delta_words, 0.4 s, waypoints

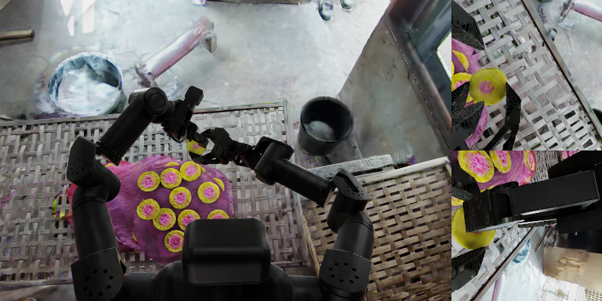R -135 1188 481, -77 51 39, 46 0 89, 72. L -146 1165 486, 7 99 13, 90 -1 -44, 88. Camera 1283, -2 93 36, 100 2 0

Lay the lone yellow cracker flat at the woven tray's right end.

R right 105 down 20 away 37 tipnear 1 cw 9 tipleft 1 close 3 L left 72 up 2 near 27 tipnear 1 cw 1 close 1
